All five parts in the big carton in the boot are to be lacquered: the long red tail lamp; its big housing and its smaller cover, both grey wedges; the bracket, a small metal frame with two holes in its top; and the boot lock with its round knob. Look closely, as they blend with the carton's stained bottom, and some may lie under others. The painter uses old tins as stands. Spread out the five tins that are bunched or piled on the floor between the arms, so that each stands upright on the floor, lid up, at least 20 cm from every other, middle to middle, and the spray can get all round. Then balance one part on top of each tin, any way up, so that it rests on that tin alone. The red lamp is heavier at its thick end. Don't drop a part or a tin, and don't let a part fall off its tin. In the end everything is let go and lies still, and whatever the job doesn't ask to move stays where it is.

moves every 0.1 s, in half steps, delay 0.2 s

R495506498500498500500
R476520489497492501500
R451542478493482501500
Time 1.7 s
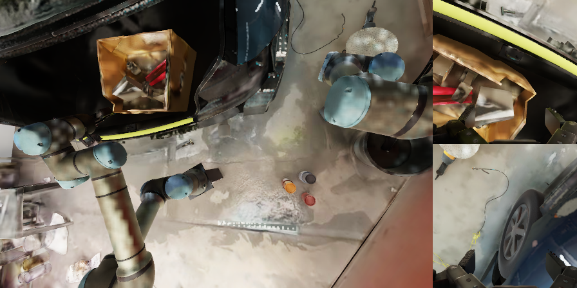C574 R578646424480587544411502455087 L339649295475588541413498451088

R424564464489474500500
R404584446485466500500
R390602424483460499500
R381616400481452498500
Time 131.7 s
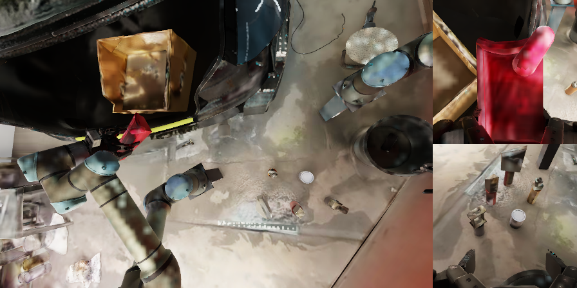C574 R648739227443581483459490591087 L372655275540583539561507421067

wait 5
L502502501
L511502505498506499490
L524500511498514499490
L539500515496522500490
L554500518496528500490
L566500519493534501490
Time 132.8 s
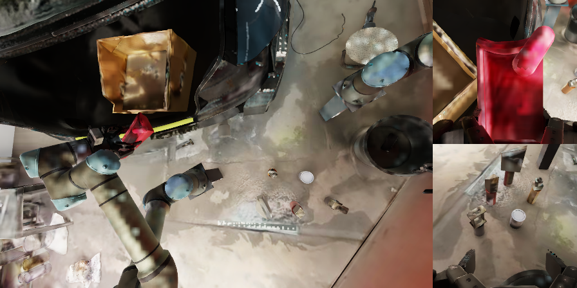C574 R648739227443581483459490591087 L375656276543583535556506418067

L578500517493540501490
L588500513493546501490
L595500508490550502490
L603500500489554504490
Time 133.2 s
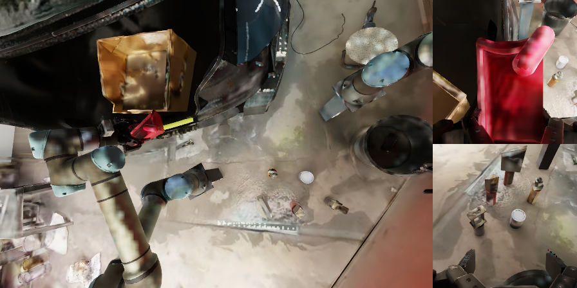C574 R648739227443581483459490591087 L388656280549585521536502407067

L609500492489558504490
L611500482491560505490
L611498473490562507490
L608498461491562509490
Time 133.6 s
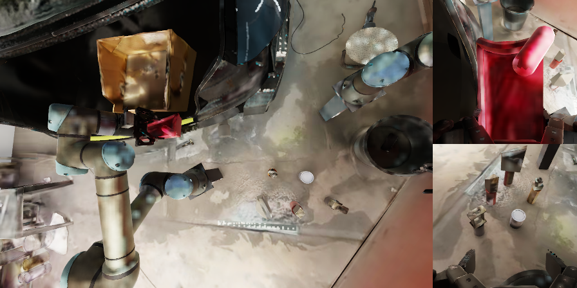C574 R648739227443581483459490591087 L407656279550586498502496400067

L605498451491562509490
L598498443494562508490
L592498438494562508490
L581498433494560508490
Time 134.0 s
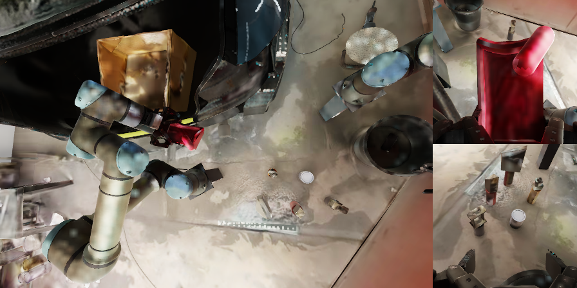C574 R648739227443581483459490591087 L427656272540588474463489408067

L571498429495558511490
L561496429498554510490
L552496429498550510490
L543496434499546508490
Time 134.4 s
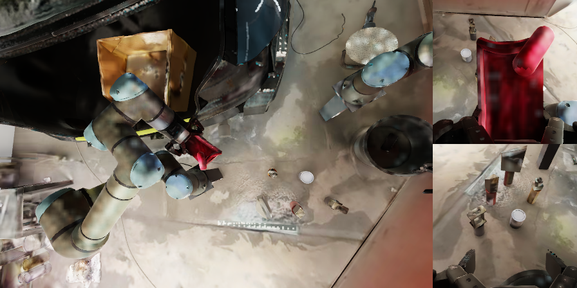C574 R648739227443581483459490591087 L441656260521589459432483428067

L534498439499540508490
L526496448499534506490
L519496458500528504490
L514496469501520503490
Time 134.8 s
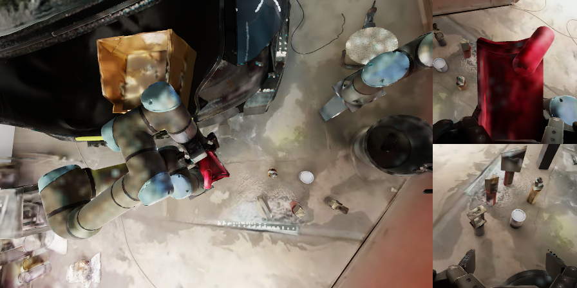C574 R648739227443581483459490591087 L449656248504589455416478450067

L508498482499512502490
L503498493
L501498498
hold
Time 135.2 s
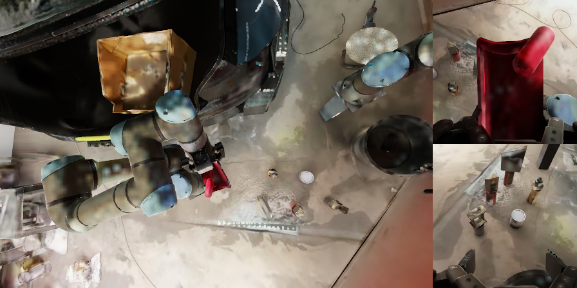C574 R648739227443581483459490591087 L451656242497589454411476461067

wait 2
L506500501
L526506505501502498490
L557514515
L589524521501504498490
L618536525503504497490
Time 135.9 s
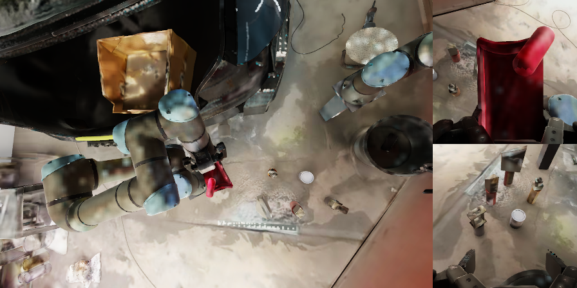C574 R648739227443581483459490591087 L453656243497589454411477461067

L642552525503506497490
L661568527502508496490
L680588524502508496490
L694608517502508495490
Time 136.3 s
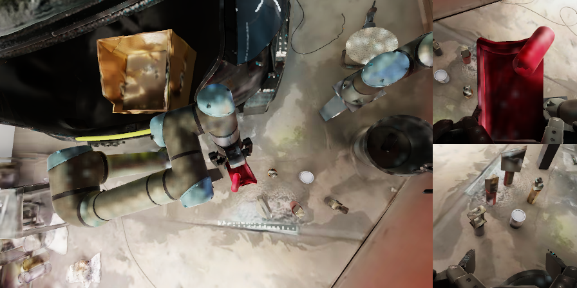C574 R648739227443581483459490591087 L476663247497590456409479464067

L703632508502508495490
L701656501502510495490
L697678490502510495490
L687698479502510495490
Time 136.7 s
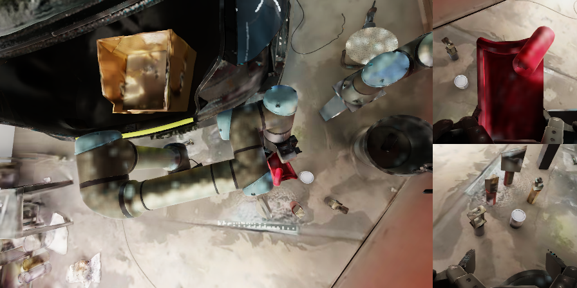C574 R648739227443581483459490591087 L507680250498590457407482467067

L674716469501510492490
L655732458501510492490
L633744448501510494490
L610750442502510495490
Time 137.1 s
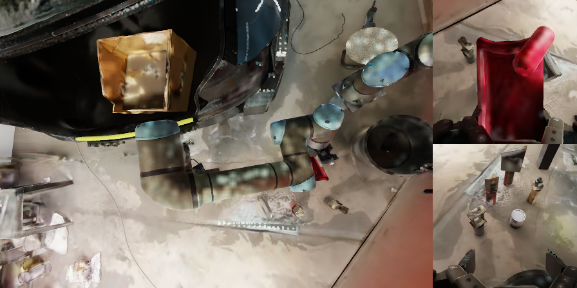C574 R648739227443581483459490591087 L546721246500591458404488474067

L584750439502510495490
L558746439502510495490
L534736439500510496490
L514722440500508496490
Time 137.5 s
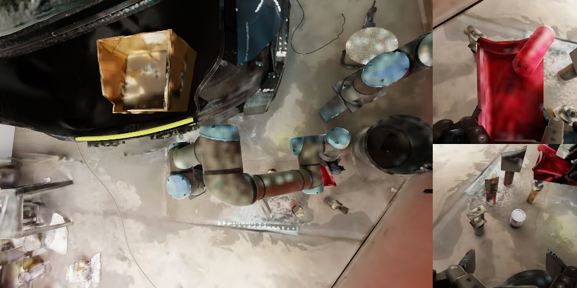C574 R648739227443581483459490591087 L565760238501591459402492479067

L499702445500508496490
L487678450500506496490
L481652459502506496490
L477622468
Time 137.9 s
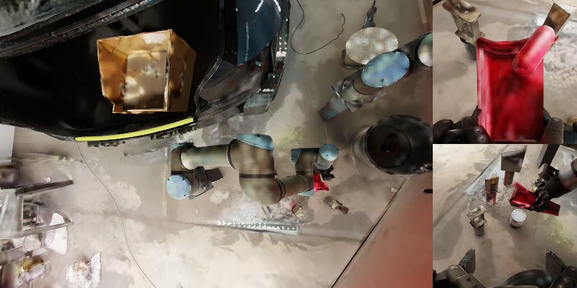C574 R648739227443581483459490591087 L569801227502591459401495485067

L480590476501504498490
L484554486
L493524492
L496506498
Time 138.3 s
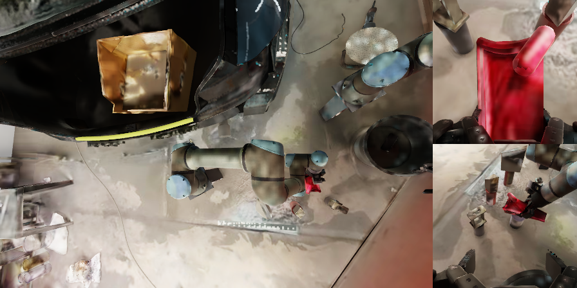C574 R648739227443581483459490591087 L565826220503592460401497488067

L498504499
hold
hold
L496502498
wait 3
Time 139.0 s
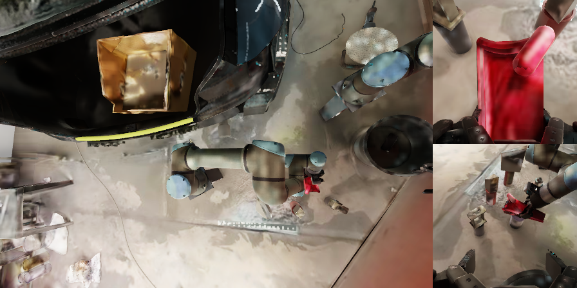C574 R648739227443581483459490591087 L565828220503591460401498488067

hold
L502510496
L502518495
L502516495
L501512498
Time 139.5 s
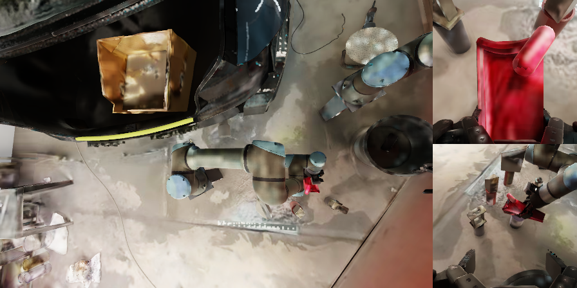C574 R648739227443581483459490591087 L565829219502591460401497488067

L503510499
L502514501
L502512501
L500510500
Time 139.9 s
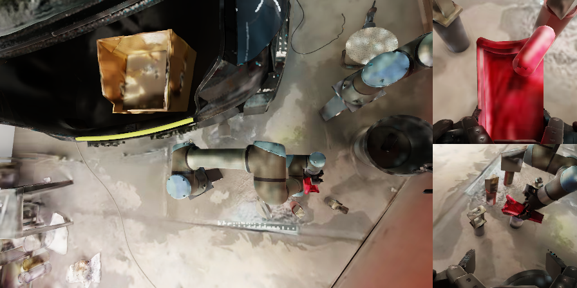C574 R648739227443581483459490591087 L565831219502591460401497488067

L502506501
L502502501500502500521
L502500501500502500521
L500498500500500500521
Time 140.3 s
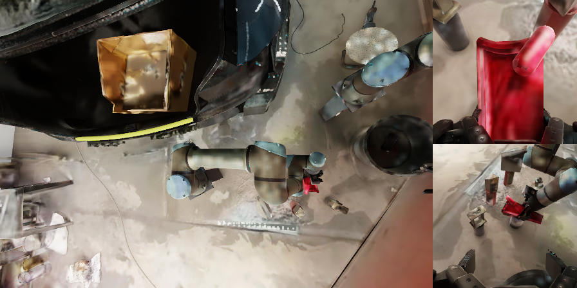C574 R648739227443581483459490591087 L565833219502591460401497488067

L502498501500500500515
L500488500
L502478501
L502470501
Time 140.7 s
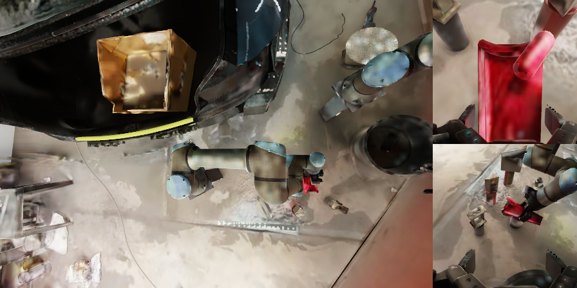C574 R648739227443581483459490591087 L565833219502591460401497489087

L502470501
L502470501
L502470501
L502480501
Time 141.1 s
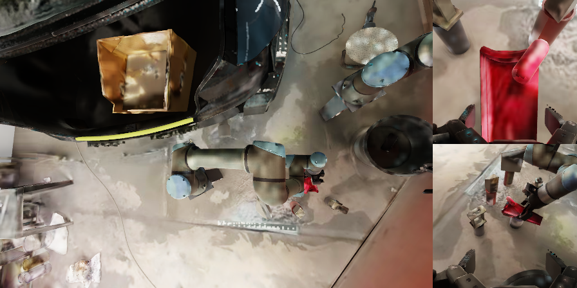C574 R648739227443581483459490591087 L565828219502591460401497489087

L502490501
hold
hold
L505468522
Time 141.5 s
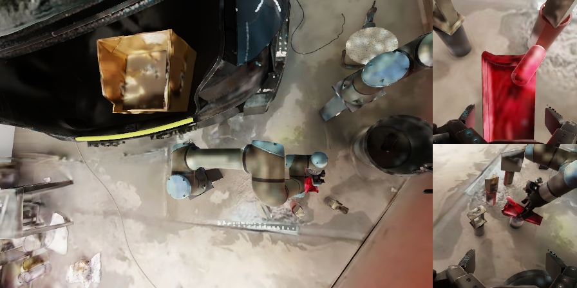C574 R648739227443581483459490591087 L565826219502591460401497489087

L507400571
L502338613
L494348605
L495418555
L497478516
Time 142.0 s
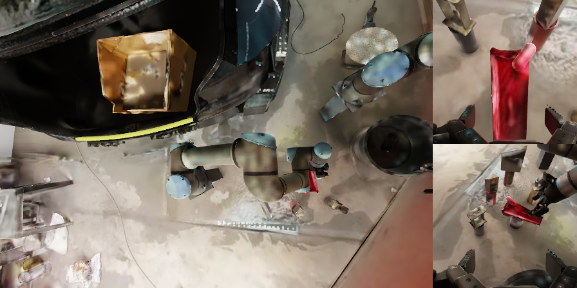C574 R648739227443581483459490591087 L566807232502591460401497489087

hold
hold
hold
hold
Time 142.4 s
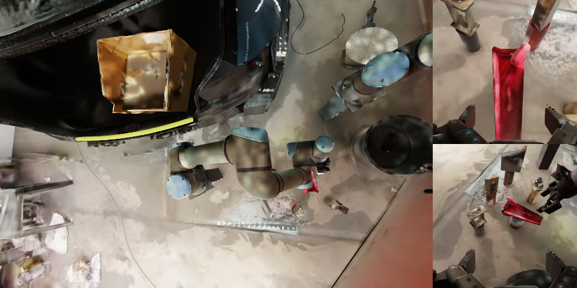C574 R648739227443581483459490591087 L565801236502591460401497489087

hold
hold
hold
hold
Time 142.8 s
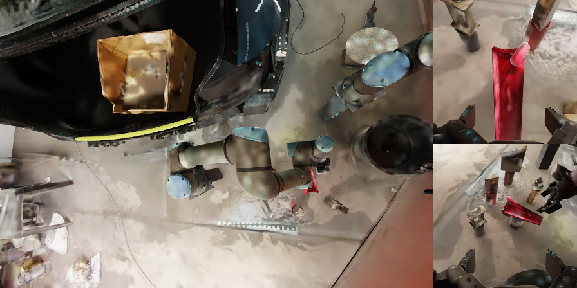C574 R648739227443581483459490591087 L565801236502591460401497489087

hold
hold
hold
hold
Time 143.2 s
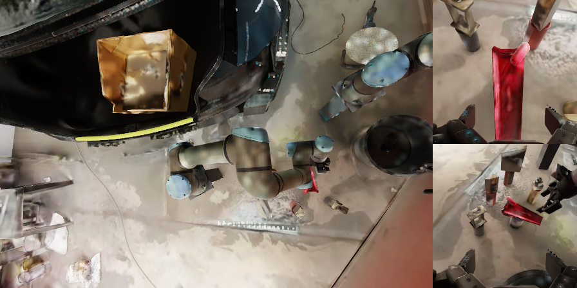C574 R648739227443581483459490591087 L565801236502591460401497489087

hold
hold
hold
hold
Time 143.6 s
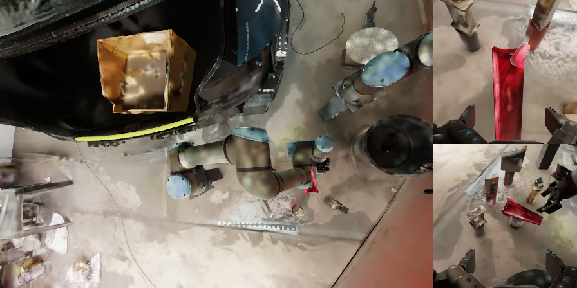C574 R648739227443581483459490591087 L565801236502591460401497489087

done
